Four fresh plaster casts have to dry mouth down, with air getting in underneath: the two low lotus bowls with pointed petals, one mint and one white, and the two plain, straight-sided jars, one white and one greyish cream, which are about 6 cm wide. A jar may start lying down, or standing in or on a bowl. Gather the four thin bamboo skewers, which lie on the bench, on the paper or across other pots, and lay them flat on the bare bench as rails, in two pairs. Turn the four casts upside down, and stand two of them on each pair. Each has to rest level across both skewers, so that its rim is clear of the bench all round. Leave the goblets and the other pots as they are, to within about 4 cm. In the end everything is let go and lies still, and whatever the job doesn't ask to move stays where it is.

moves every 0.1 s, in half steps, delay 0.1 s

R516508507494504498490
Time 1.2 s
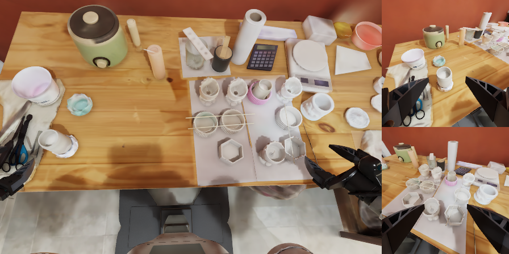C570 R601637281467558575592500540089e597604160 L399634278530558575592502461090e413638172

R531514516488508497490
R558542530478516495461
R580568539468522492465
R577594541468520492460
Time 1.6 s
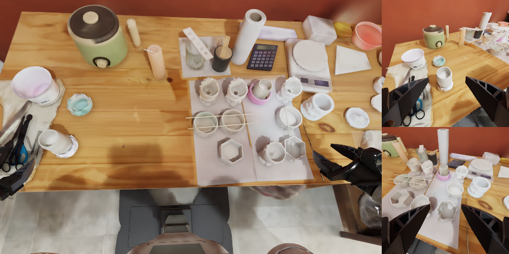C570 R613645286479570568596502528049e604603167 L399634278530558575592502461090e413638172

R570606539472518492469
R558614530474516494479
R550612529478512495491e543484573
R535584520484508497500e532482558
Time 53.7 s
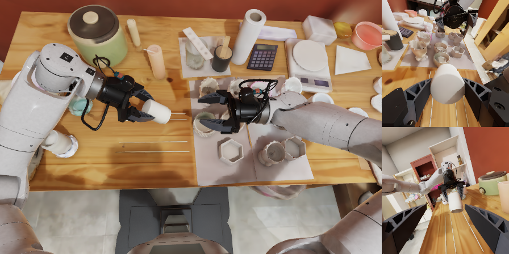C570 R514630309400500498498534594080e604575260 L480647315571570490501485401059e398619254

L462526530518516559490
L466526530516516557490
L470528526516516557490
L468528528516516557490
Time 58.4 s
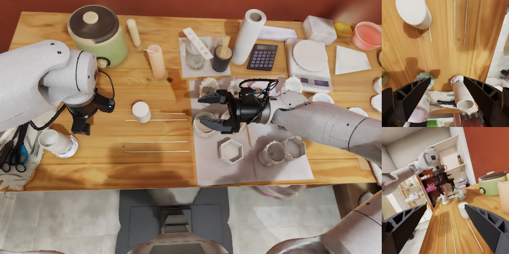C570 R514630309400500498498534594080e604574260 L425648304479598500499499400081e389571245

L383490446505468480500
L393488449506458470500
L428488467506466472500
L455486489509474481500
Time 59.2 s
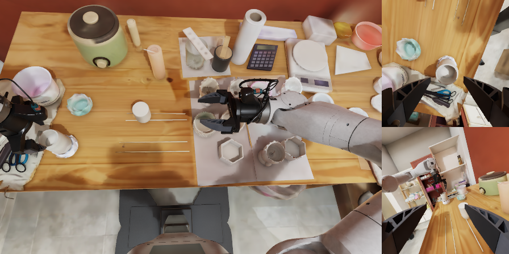C570 R514630309400500498498534594080e604574260 L402646293499600500527501404081e378578219

hold
L500514500
L500526500
L502538496
L502542496e502488504
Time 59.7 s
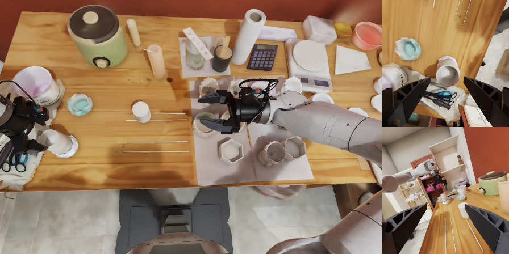C570 R514630309400500498498534594080e604574260 L402650294499600501528501404081e378578219

L502540496e504482506
L498532498
L500528498
L502530494
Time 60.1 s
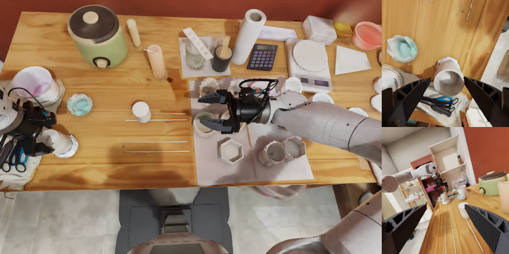C570 R514630309400500498498534594080e604574260 L402657294499600501528501404081e378577220

L502518496498500500460e504486506
L502508496498500500460e506478504
L498498500500500500473
L498498500500500500481
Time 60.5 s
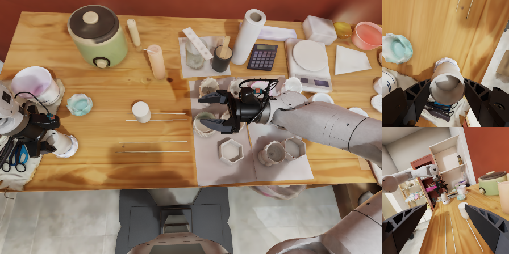C570 R514630309400500498498534594080e604574260 L402660293500600500528500404060e379576220

L500498502500500500481
L500498500500500500481
hold
R498500500 L500482500
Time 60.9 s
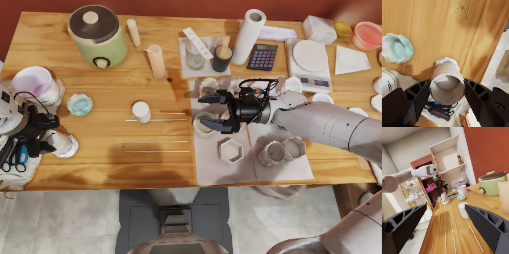C570 R514630309400500498498534594080e604574260 L402659293500600500528500404060e379575220

R494500500 L500466500
R488500501 L502440504502500498490
R484500501 L506424506502500496490e511456493
R478500499 L537436517502500472490e508472499
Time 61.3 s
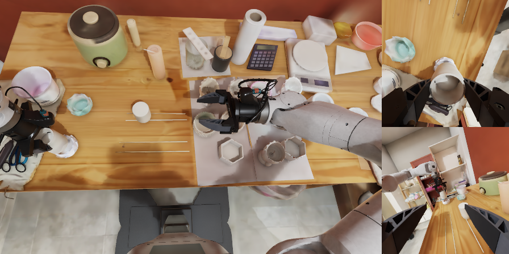C570 R512630309400500498498534594080e604574260 L404649292503600499528498404060e379574219

R474502498 L563454522501498452490
R466502498 L577472521498494440490
R462500497 L581482519498496438490
R456500497 L581486519498496438490
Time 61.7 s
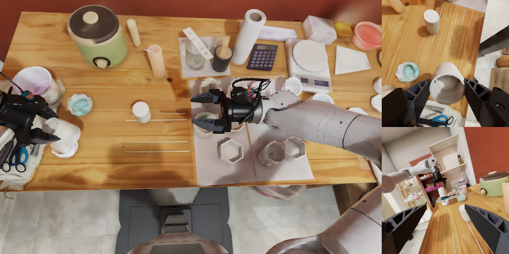C570 R506630309400500498499534594080e601574263 L420641297543590500526488404060e379574221

R452502497 L581486519496496436490
R450502497 L579488517494496437490
R450502497 L579490517494496439490
R456502495 L579490517496496440490
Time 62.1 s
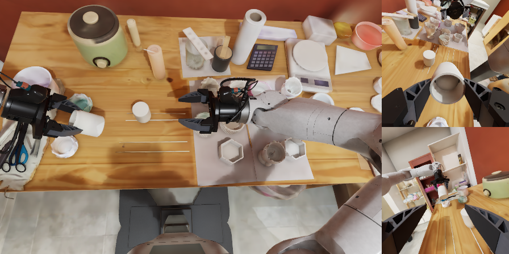C570 R497630309400500499499534594080e597573266 L438635302580560501519476405060e379577226

R458502495 L579492515494498439490
R464502498 L579492513492498439490
R468500498 L581494514492498439490e516536563
R476502498 L590500510493500449490e516542557
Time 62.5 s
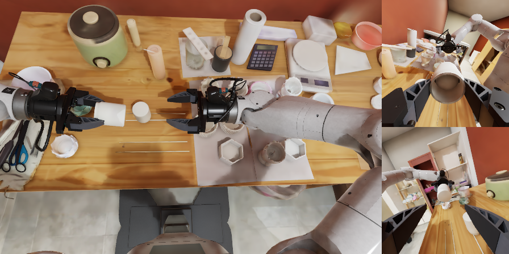C570 R490630308400500498499534594080e593573269 L455630307598517502508469405060e382580236

R480502497e479494513 L598504507495500462490
R486502497e483492509 L580506499495502480490
R490502497 L557506494496502494490
R496500502 L526500498
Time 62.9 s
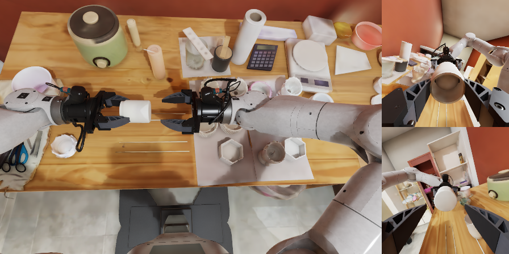C570 R487630308400500498498535594080e591572271 L471631308600501503503466406060e385585244

L508498499
L502498500
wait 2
R486498501
R474498500
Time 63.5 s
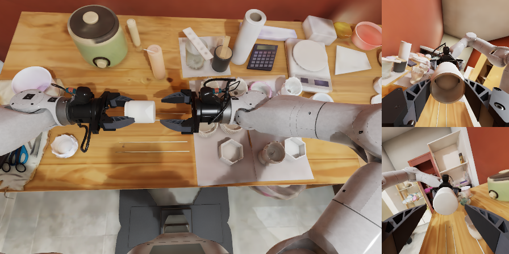C570 R486630308400500499499534594080e590572272 L472630308600500502502466406060e385585245

R466498498
R462500495
R462502495
R464502496
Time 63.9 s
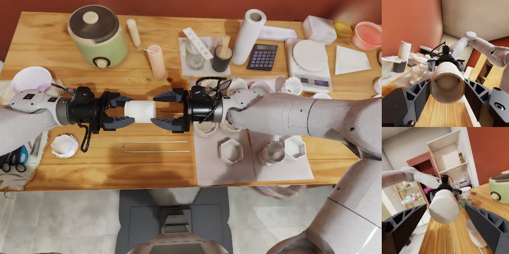C570 R479630308400500498499534594080e586571274 L472630307600500502502466406060e385585245

R470502496
R474500498e473494512
R484502499500500500460e479492509
R496504498500498498460
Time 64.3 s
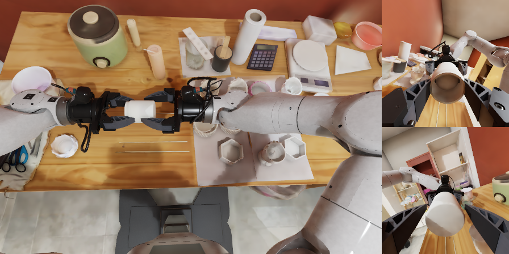C570 R474630308400500498498534594066e582571276 L472630307600500502502466406060e385585245

R502500500500500500473
R502500500500500500480
R500500500500500500480
R500500500500500500480
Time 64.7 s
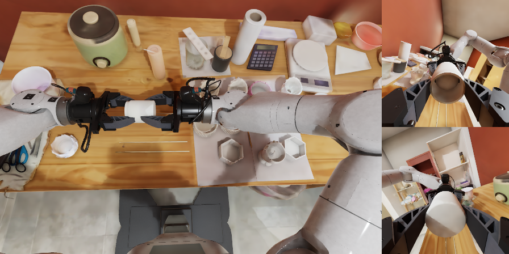C570 R474630308400500498498534594059e581571276 L472630308600500502502466406060e385585245

L498500500500500502525
L498500500500500502525
L498502500500500500518
hold
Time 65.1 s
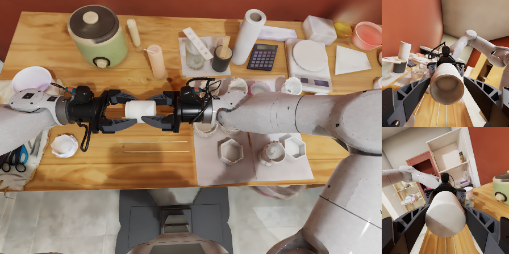C570 R474630308400500498498534594059e581571276 L472630308600500502502466406083e385585245

hold
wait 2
R510498501 L484500501
R522498501 L466500500
R528502504503498492490 L434510498499500510500
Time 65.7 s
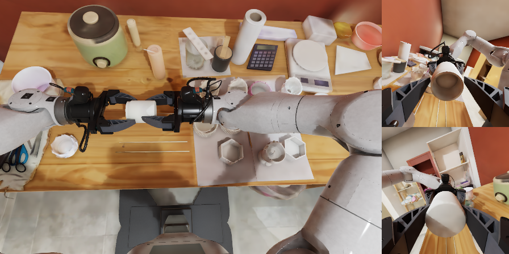C570 R476630308400500498498534594059e582570275 L469630307600500502502466406083e384585243

R530508506505496484490 L410516494501500520500
R523510516512492467490 L406528492503500540500e476500442
R518516523515488449490 L413540488504500556500e476500434
R514514527520484443490 L416534490506500559500
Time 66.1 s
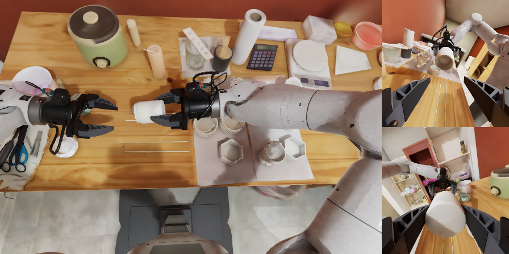C570 R481633310403524492500529596059e579561273 L450639304596530500510467406083e381584235

R516516527520484441490 L419532486506502559500
R516516527520484441490 L421534487506502561505
R514516525520484443490 L421536487506502561505
R514518527518484441490 L423534485506502559500
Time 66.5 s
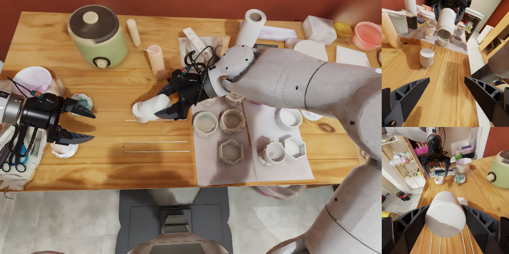C570 R484637315423563488498517599059e564548269 L432649300572570499522476405088e378584226

R516518527518484441490e397464481 L423536483506504559500
R516522529520484441490 L423538483504504560500
R520530529520484441490 L423538483502504560500
R516544529520482441490 L427538481502504558500
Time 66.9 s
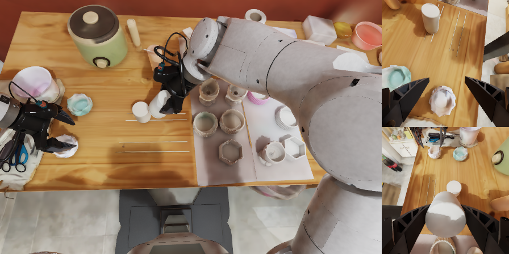C570 R488642320458590490491506599059e544544266 L414658296532595499528489405088e377585221

R516558529518484441490 L429540481502504556500e499518490
R513586521516486447490 L451528485501504540500e498516494
R513608519513486453490 L473526482498504524500
R509586509506492474490e476556532 L487516489499502512500
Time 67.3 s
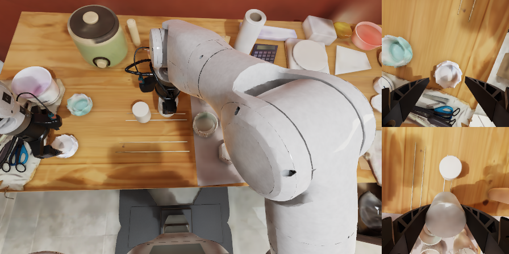C570 R491658325497600500482500598059e527549267 L402664294501600500528500404088e377587220

R502556502500498494490e518534533 L500504496
R500524502 L500502498
R500510500
hold
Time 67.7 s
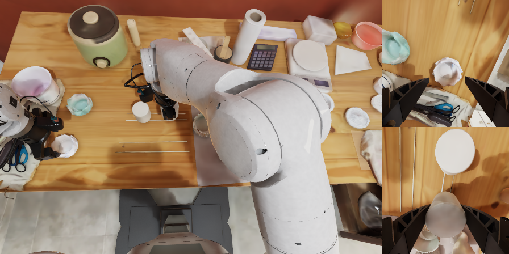C570 R492664326499600500481500598059e526555271 L402665293499600500528501404088e377587220

hold
hold
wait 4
R500508498
R498516496
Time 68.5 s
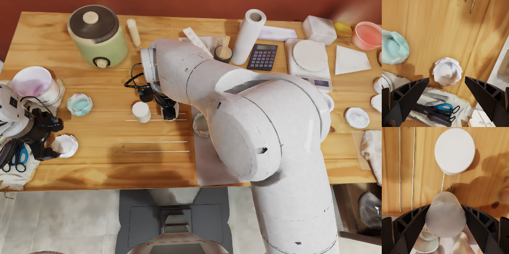C570 R492665326499600500481499598059e526556271 L402665293499600500528500404088e377587220

R498520494
R500518494e521512515
R500514496e527512518
R494510496
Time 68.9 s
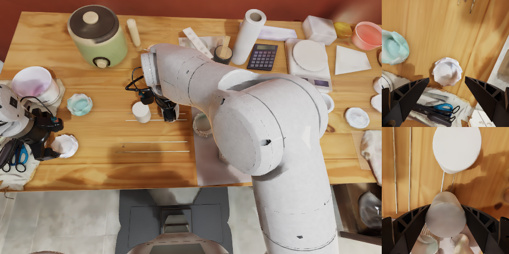C570 R492669325500600500481500598059e527557273 L402665293499600500528500404088e377587220

R496506498
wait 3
R498502498
R498504498
R500504498
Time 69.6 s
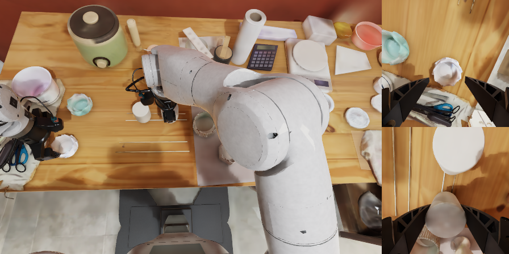C570 R492669325499600500481500598059e529558274 L402665293499600500528500404088e377587220

hold
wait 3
R500502498500500498524
R500502498500500498524
R500502498500500500518
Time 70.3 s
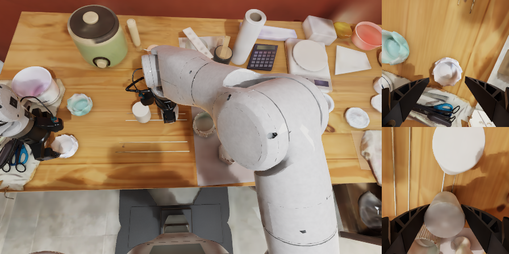C570 R492670325500600500481500598080e529559274 L402665293499600500528500404088e377587220

Re510502505
Re510502505
hold
hold
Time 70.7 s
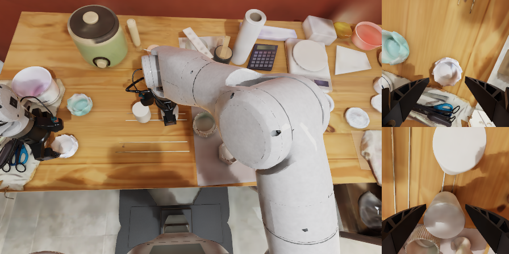C570 R492670325500600500481499598083e530559274 L402665293499600500528500404088e377587220

hold
L504516498
L506534498
L504544494
L502542494
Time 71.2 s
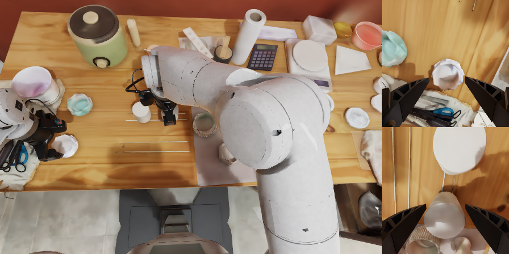C570 R492670325500600500481499598083e530559274 L402670293499600501528501404088e377588220

L500538496
L498536498
L498520498498500500470
L498506498498500500470
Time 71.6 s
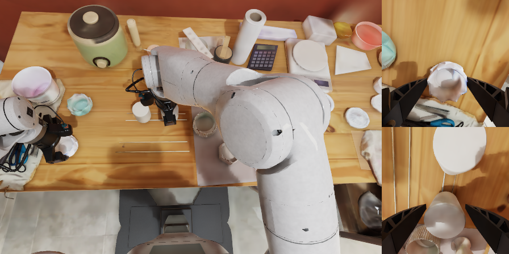C570 R492670325500600500481500598083e530559274 L402677293500600500528501404078e377587222

L500500500500500500480
L500500500500500500480
L500498500500500500480
hold
R500484500 L500482500
R500466500 L500464500
R500440504 L503436508500498496490
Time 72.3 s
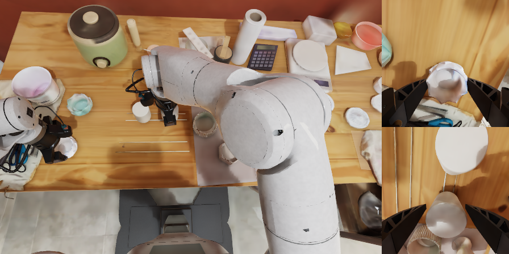C570 R492667324500600500481500598083e531557274 L402674292500600499527499404079e377587221

R500424504502500504500 L507418511500498494490
R496430496500502528500e573454489 L541422521500492472490
R495440486497504550500e617458496 L574434527496486448490
R501450478492508560500 L580444527490486441490
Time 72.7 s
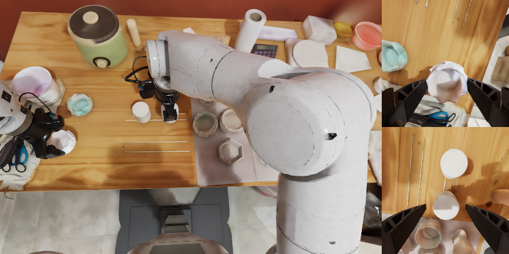C570 R491655323481598499482498598083e543550271 L412659294522597496531489406079e377586222

R500456476492508562500 L580452527488486441490
R502460474490508561500 L580456525488486441490
R502458476490508561500 L581458523488486441490
R501460478492508562505 L583458522488486441490
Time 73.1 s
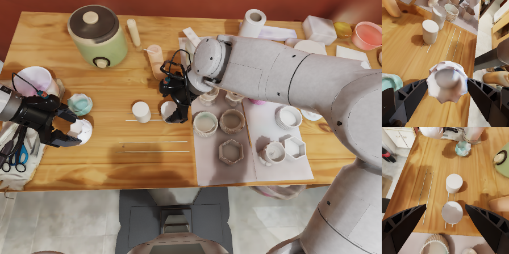C570 R490646318440580495488497599083e569551270 L431649299564577493530467411079e379584227

R502466474492508562505 L583460522486486441490
R504466474490508561500 L583460522486486441490e504524526
R506468476488508561500e571558493 L583460520486486441490e504530524
R503468478490508561500e559562494 L585462516484486439490
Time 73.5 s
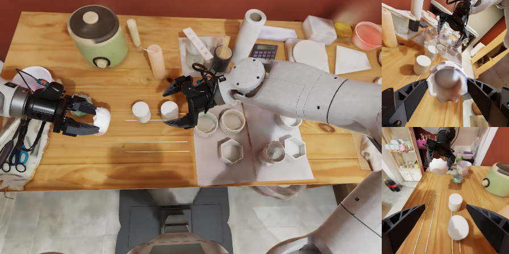C570 R489637313410543495493498600087e587561268 L449637304592539496519448417079e380587233

R506470476490508559500 L585466516484488439490
R492470477490506555500 L593470514487490451490
R475472480493506550500 L601480511488494463490
R465486486496502528500 L582486502495500480490
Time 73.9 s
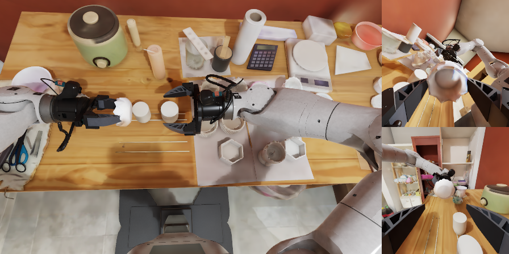C570 R487631308400503498498502600087e594573269 L468630308600503503504436423079e382592238

R462498495497500508500 L556500496e505520512
R474496500 L526496500e500516500
R492498499 L510498497
hold
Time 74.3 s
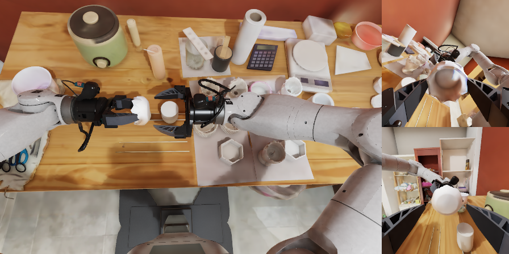C570 R482630307400500497497503600087e593577271 L475630308600501502502435424079e383594241

hold
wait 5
R484498503
R470496504
R460496499
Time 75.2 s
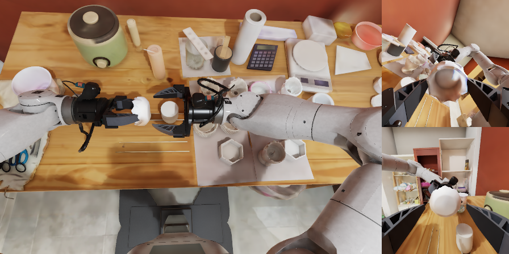C570 R480630308400500498498503600087e591576272 L475630308600501502502436424079e383594241

R458500497
R462502497
R468502498
R482500499498500498470
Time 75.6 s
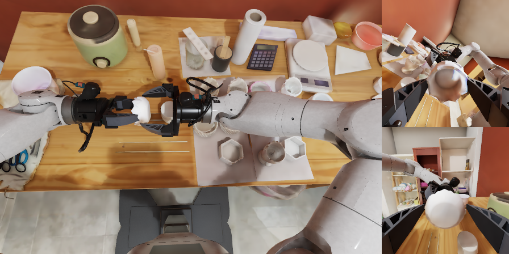C570 R472630308400500498498503600087e587576275 L475630308600501502502436424079e383594241

R494500498498500498470
R498500500500500500479
R498498500500500500479
R500498500500500500479
hold
L500500500500500500514
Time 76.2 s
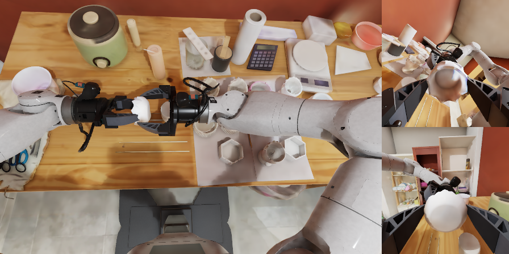C570 R472630308400500498498503600079e586576276 L475630308600501502502435424079e383594241

L498500500500500500513
L498500500500500500509
hold
hold
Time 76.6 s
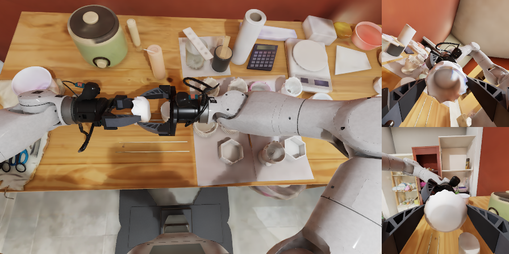C570 R472630308400501498498504600079e586576275 L475630308600501502502436423090e383594241

hold
R510498499 L482500501
R522500499 L464500500
R524506500502498494490 L433510508501500510500
R520514497505496486490 L411520512505502520500
R503528490514488469490 L408532530509506541500
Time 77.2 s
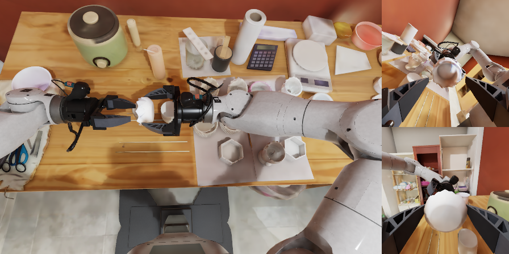C570 R475631308400505496496502600079e586573274 L463632308600508500505437422090e382593240

R489544485519482455490 L415544538512510557500
R481546483524478447490 L423538543514514561500e512484529
R483550483524478443490e418420500 L425540543514514561500e516486533
R481548485524478443490e406424496 L427540545514512559500
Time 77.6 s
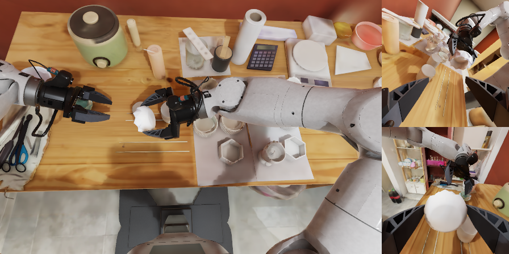C570 R473641304410542486480491598079e576562274 L445643315586551493523450416090e384589244

R483552483524478443490 L425542541514512559500
R483552483524478443490 L425538541514514559500
R481550483524478443490 L425540539512514561500
R479546483524476445490 L425540541512514561500
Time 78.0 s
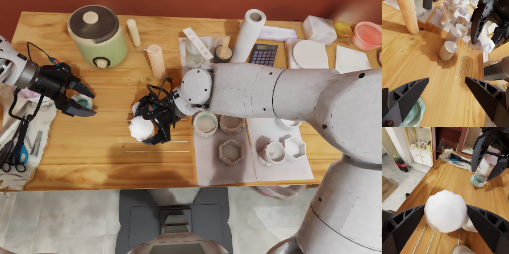C570 R470652300438577484462488592079e555550272 L428653323554584493532471410090e388584251

R481548483524476445490 L425540541512514561500
R481548485524476443490 L425540539512514561500
R481548483524476443490e370508465 L429540535512514559500
R479548485524476447490 L450530525507512543500
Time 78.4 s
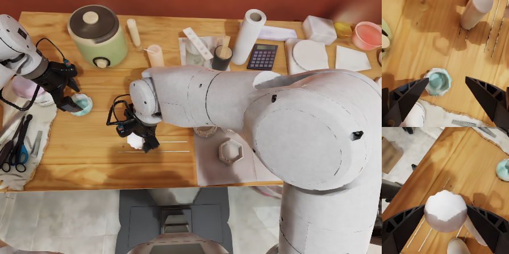C570 R467662297477597491443494582079e530548266 L411662332512599498531495405090e393580256

R479552485524478447490 L469520514504508526500
R484548493514486469490 L485508507503502512500
R490546495505494492490e492542528
R504526504e520526535
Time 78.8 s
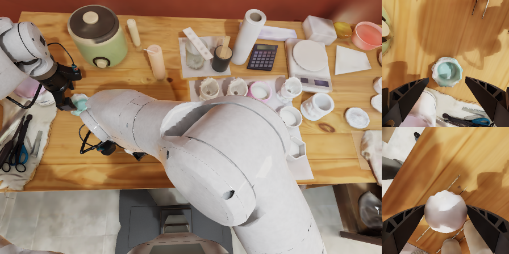C570 R465671296502600502434500575079e513554262 L407664333500600500528500404090e395579258

R496508496
hold
hold
hold
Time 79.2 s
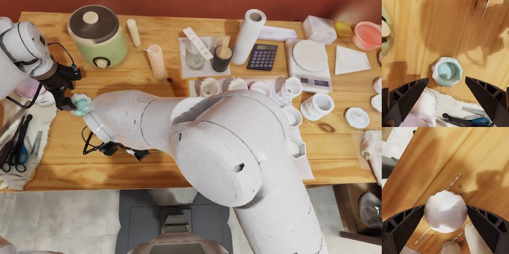C570 R464672295500600501434500575079e515556265 L407664333500600500529500404090e395579258

hold
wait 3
R502510500
R502520498
R502520498
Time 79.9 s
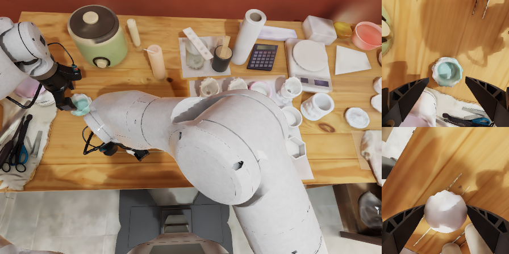C570 R464674295500600501434500575079e516558267 L407664333500600500529500404090e395579258

R502518498e520526529
R500514500e528530536
R494510494
R494506494
